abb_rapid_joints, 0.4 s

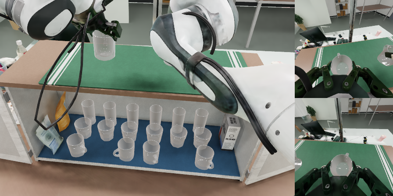R joints -73 -41 87 -79 28 120 22, 568 -55 570, 67 6 -74, 9 -100 0, 74. L joints 11 -14 -45 -105 13 134 -30, 561 178 585, 68 -11 -72, -20 -98 -3, 74. Camera -177 1 903, 79 3 -61, 6 -100 2
T_ROB_R: MoveAbsJ [-72.8,-41.3,87.3,-79.5,27.8,119.9,21.5], vmax, fine, tool0;
T_ROB_R: g_MoveTo 73.9;
T_ROB_L: MoveAbsJ [11.0,-13.6,-44.7,-105.5,13.1,134.3,-29.7], vmax, fine, tool0;
T_ROB_L: g_MoveTo 73.9;

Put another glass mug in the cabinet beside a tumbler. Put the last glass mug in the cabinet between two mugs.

T_ROB_R: MoveAbsJ [-59.9,-44.0,77.8,-87.8,25.1,121.0,26.7], vmax, fine, tool0;
T_ROB_R: g_MoveTo 33.6;
T_ROB_L: MoveAbsJ [8.0,-24.1,-43.6,-112.5,7.5,132.4,-34.1], vmax, fine, tool0;
T_ROB_L: g_MoveTo 33.9;
